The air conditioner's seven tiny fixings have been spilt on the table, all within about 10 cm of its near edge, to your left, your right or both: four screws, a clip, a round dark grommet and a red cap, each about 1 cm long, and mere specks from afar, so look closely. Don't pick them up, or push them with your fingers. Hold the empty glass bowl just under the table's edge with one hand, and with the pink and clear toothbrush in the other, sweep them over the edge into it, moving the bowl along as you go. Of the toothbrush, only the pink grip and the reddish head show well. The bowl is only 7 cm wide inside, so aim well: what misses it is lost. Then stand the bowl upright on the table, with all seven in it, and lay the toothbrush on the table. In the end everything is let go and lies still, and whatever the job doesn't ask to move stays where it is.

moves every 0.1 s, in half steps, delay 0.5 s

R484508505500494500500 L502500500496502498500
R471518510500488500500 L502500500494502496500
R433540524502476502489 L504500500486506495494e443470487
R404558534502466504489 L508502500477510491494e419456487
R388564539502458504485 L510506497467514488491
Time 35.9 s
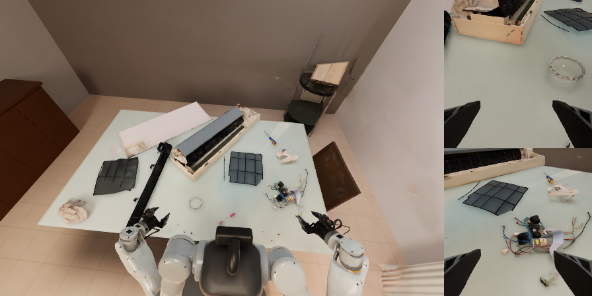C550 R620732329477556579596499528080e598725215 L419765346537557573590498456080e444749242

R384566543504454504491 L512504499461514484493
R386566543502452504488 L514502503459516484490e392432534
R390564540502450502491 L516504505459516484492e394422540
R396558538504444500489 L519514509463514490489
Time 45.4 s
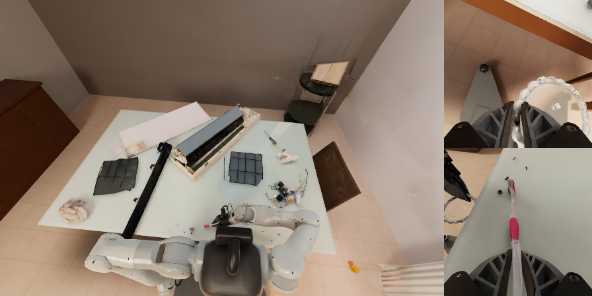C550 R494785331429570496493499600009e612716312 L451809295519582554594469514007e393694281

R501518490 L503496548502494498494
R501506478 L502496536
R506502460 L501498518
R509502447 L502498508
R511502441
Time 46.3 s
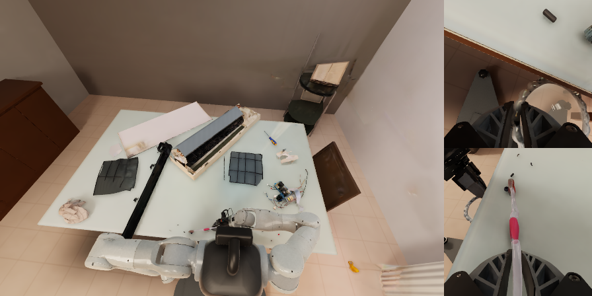C550 R494787325428570498496499600009e613719309 L451809307517582554593468518007e393693282

R498472506 L490500501
R477476545 L474500502
R454484577 L460500504
R439492592 L452500505
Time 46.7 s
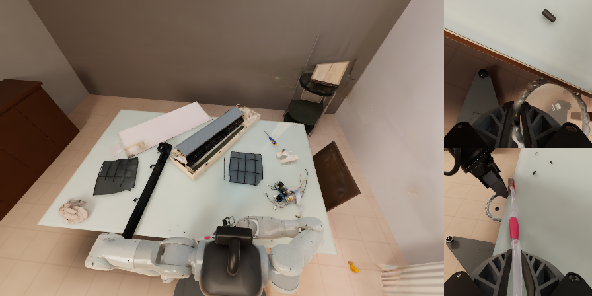C550 R496788313429570497496500600009e615720305 L451809307517582554593468518007e393692282

R433494592e433526550 L454502505
R448496569e446522533 L466502502
R462496542 L476500501
R483510515502500500491 L488500501
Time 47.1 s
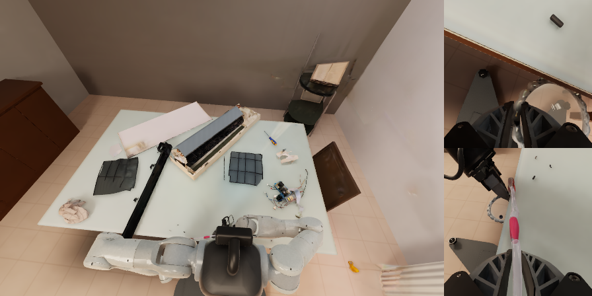C550 R493785317429570496496501600009e614721306 L449808307518582554593467519007e393690282

R492520504 L494502500
R499516488
R503508476
R504502466
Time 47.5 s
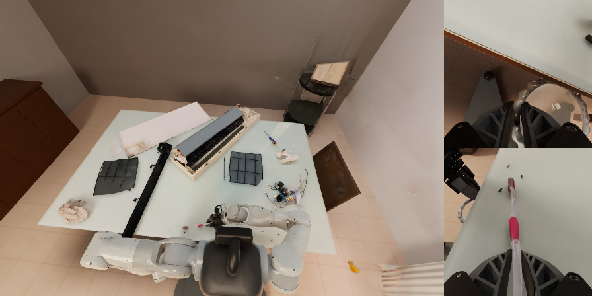C550 R483786332429570497496500600009e603725314 L441808308518582554593468518007e393686282

R508504459498500498491
R509504455
R508502457e512520473
R507502455e512520471
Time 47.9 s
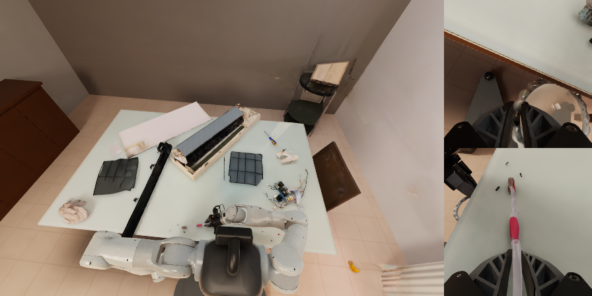C550 R482787332429570498496499600009e602726315 L440808308518582554593468518007e393685282

R505500456
R506500466
R506502468
R503486488 L494500500
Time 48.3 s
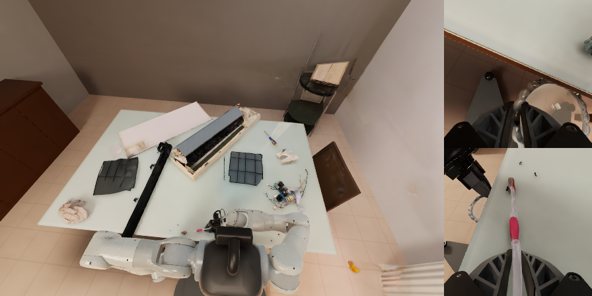C550 R483788322430571497495499600009e604728311 L440809308518582554593468518007e393685282

R498472504 L488500501
R474476562 L476500501
R452488605 L466500502
R439492626 L458498502
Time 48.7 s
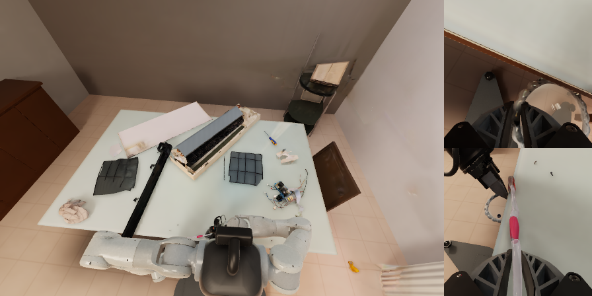C550 R484788316429571497496499600009e606730308 L440809308517582554593468518007e393685282

R435492624 L458498504
R449492593 L470500504
R464490562e457502521 L480500501
R482492529e478506505 L492500500
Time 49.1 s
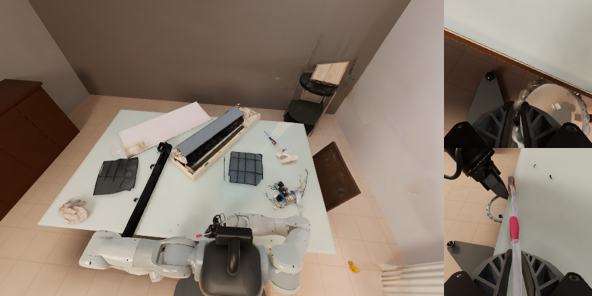C550 R482785320430571496495502600009e603729311 L437809308518582554593468518007e393684282

R491494513 L494500500
R496496504
R498496506
R498496506
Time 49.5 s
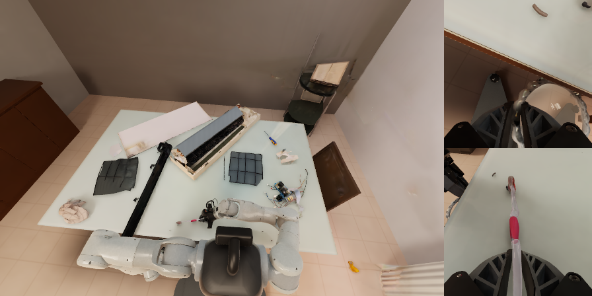C550 R472786340430571497496500600009e592728320 L431809309518582554593468518007e393681282

R498496506
R498498504
hold
hold
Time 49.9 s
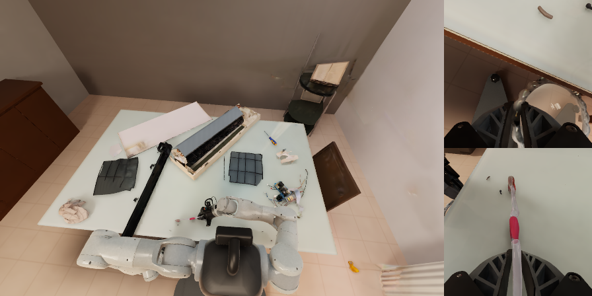C550 R470785342430571497495500600009e589729321 L430809309517582554593468518007e393681282

hold
R502510502502498498491
R504522504502496496491
R503518488
R505508476
R505504456
R511508443
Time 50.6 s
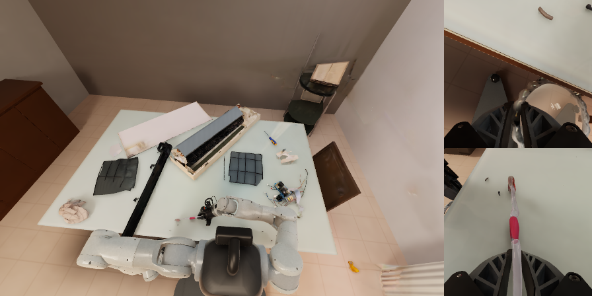C550 R470785343429571497496500600009e589729321 L430809309517582554593468518007e393681282

R512508437
R512508437
R512508437
R510506437
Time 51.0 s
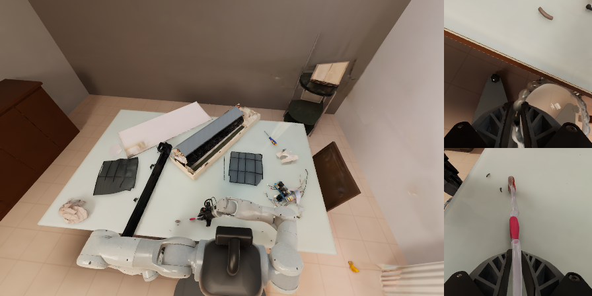C550 R470786341430572497495498600009e589729320 L430809309517582554593468518007e393681282

R512506437
R512506437
R511508447
R508506457
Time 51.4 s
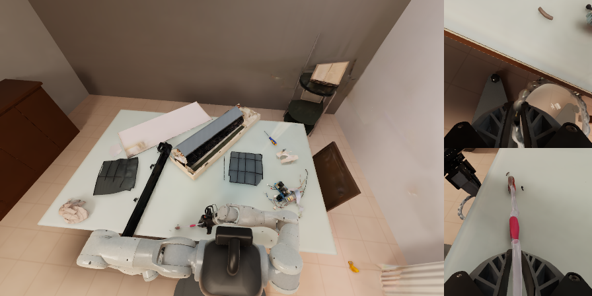C550 R472787330430572498495498600009e593732317 L430809309517582554593468518007e393681282

R505494478 L496500500
R502480492 L490500501
R478480531 L472500504
R454486565 L460500504
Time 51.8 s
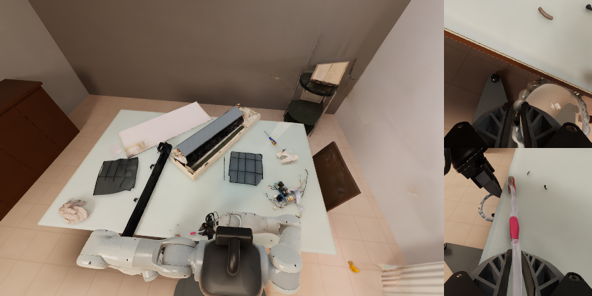C550 R474787319430572497495498600009e595734312 L430809309517582554593468518007e393680282

R439494582e435480554 L454500505
R435496582e429476554 L456500505
R451498559 L466500504
R468498534 L478500501
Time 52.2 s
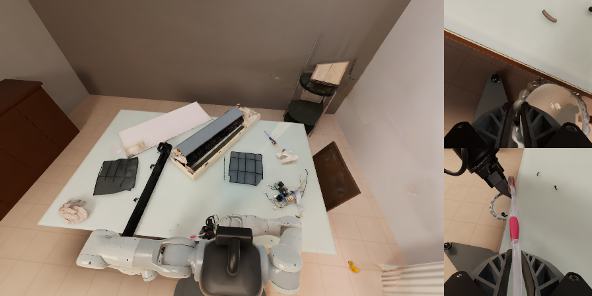C550 R473785317431572496494500600009e595735312 L428809309518582554593468518007e393680282

R485498511 L492500500
R494500502
hold
hold
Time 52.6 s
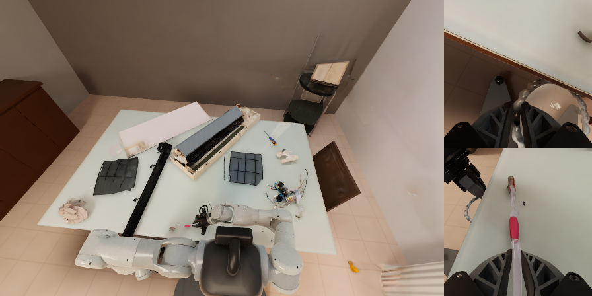C550 R463784332431572497495500600009e585732320 L420809310518582554593468518007e394678282

hold
hold
R502516498500500498491
R502532498
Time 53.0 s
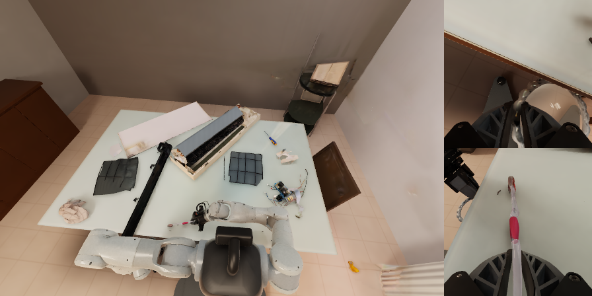C550 R460784335431572497495499600009e581731323 L418809310517582554593468518007e394677282

R503524486
R504510474
R507504453498500498491
R511506439
R510506429
R512506429498500498491
R511506443e507508490
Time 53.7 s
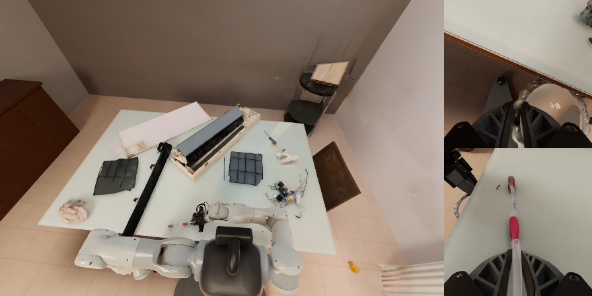C550 R460787333431572497495499600009e581733321 L418809310517582554593468518007e394677282

R507506455e504500498
R505490486 L506500500
R504474504 L512500499
R515476551 L530500498
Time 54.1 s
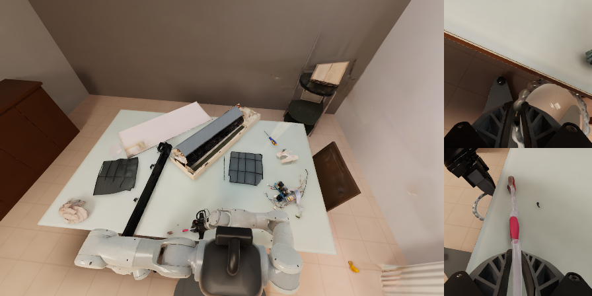C550 R461787324432573498495499600009e582735319 L418809310517582554593468518007e394677282

R527488591 L542500496
R539500622e524444533 L550500495
R539502626e518448529 L548500495
R532502594 L538500496
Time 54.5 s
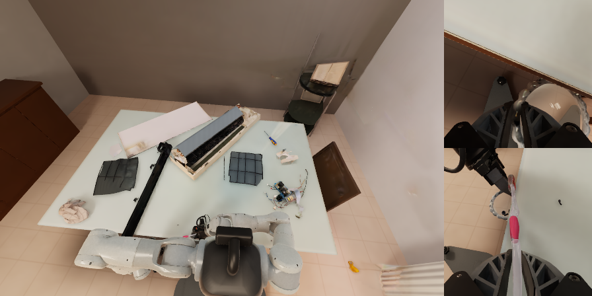C550 R462787316432573496495500600009e584735318 L418809310517582554593468519007e394677282

R524502561 L526500497
R510500527 L512500497
R507502514 L506500500
R502500502
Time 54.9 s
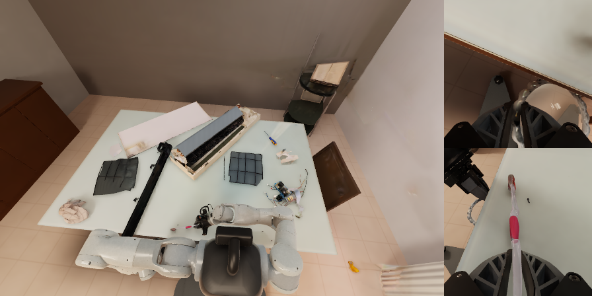C550 R467784335431573495494501600009e587728323 L427808309517582554593469518007e394679282

hold
hold
R502514502500500498491
R504526504502498496491
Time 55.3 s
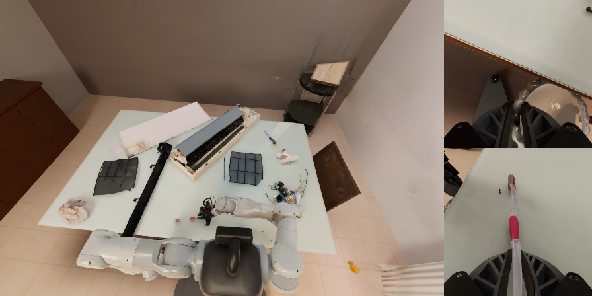C550 R470785343432573497495500600009e588724325 L429808309517582554593468518007e393680282

R503522488
R502508474
R503504456
R509506445498500498491
R510506437
R510506437498500498491
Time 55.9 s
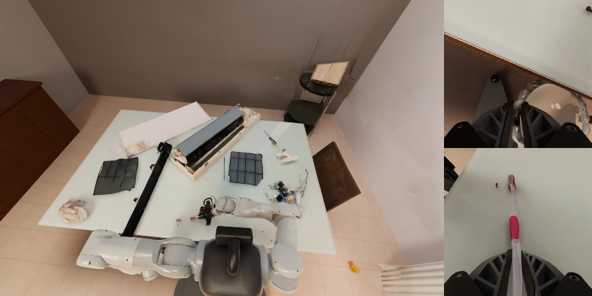C550 R471787343433574497495499600009e588724324 L430809309517582554593468518007e393680282

R508506437
R508506437496500498491
R508506437
R508506437498500498491
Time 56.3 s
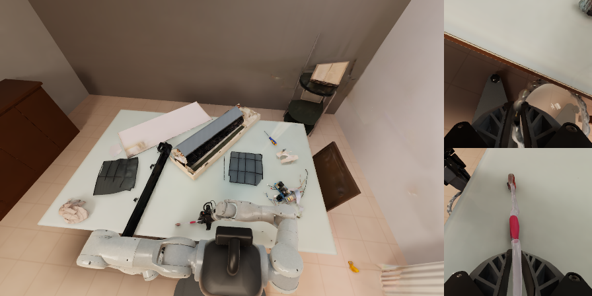C550 R472787334433575498494498600009e590726322 L430809309517582554593468518007e393680282

R509504447
R505504456
R507488484 L499500488
R508472500e505474518 L499500478
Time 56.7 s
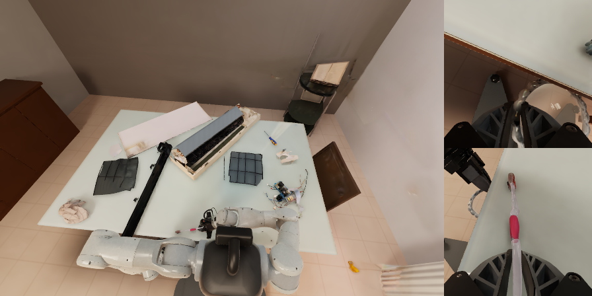C550 R473787325434575498495498600009e592729319 L430809309517582554593468518007e393680282

R537470550e531444522 L499502454
R567482586 L498502438
R569496586504502496491 L497504444
R552500563504504496491 L496504460
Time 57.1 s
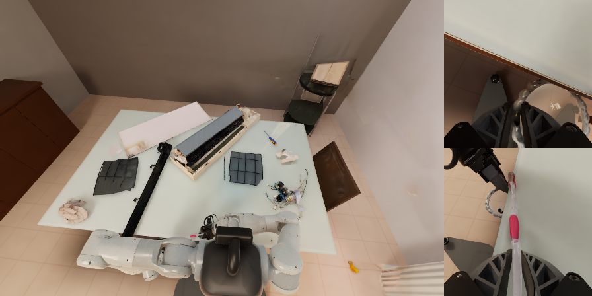C550 R474787315435576497495500600009e595730317 L430808309517582555593468518007e393681282

R524500529 L497500482
R511504509 L498500492
hold
hold
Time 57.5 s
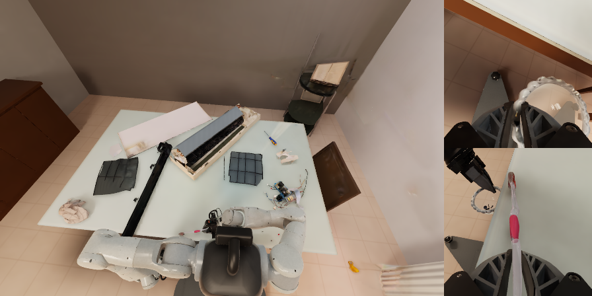C550 R481782325434575496494500600009e600723319 L430808301517582555593468518007e393682282

hold
hold
hold
hold
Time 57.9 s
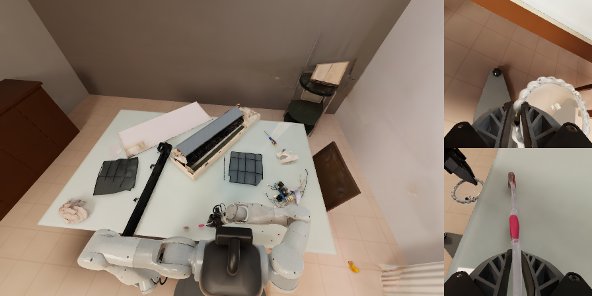C550 R486782331435576497495499600009e604719318 L430808297517582554593468519007e393682282

hold
R503500510500510500491 L500488500
R505500522502520502491 L500476500500502502494
R507500544502542506491 L502446502500508500494
R514504561504562508491 L502424502500512500494
R518510565502570508491 L500408504500516500494
R518512563501574510491 L504402502498516500494
R512512563503576512491 L503414518500514502494
R507512560501576512491 L508428534500512500494e552410491
R507512560501574512491 L512460573500510500494e537440484
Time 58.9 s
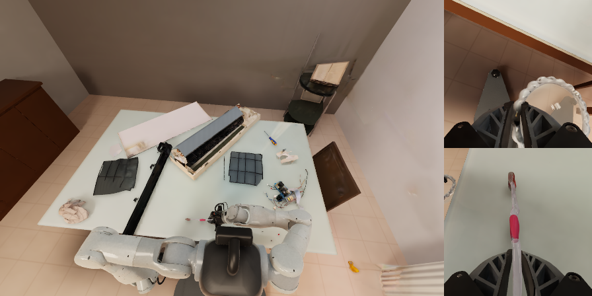C550 R488782340435574516519495598009e604724313 L429801297519582554594468514007e395674283

R506510564503574512491 L516484611504508500494
R504510564503574512491 L523492627506510500494
R502506566503574512491 L523494627504510500494
R497510546503554510491e392534474 L523494629504510500494
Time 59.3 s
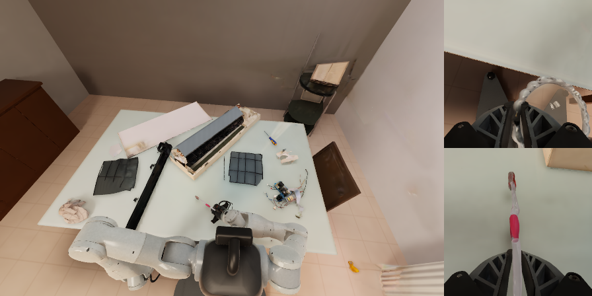C550 R494783357451569554569492572009e599740302 L430783299525583550595469504007e403653285

R492512531500534508491e418522473 L522494631504510500494
R495522510496518506491 L519492619506508500494
R496520504498508504491 L516492605506506500494
R500522502 L512496571
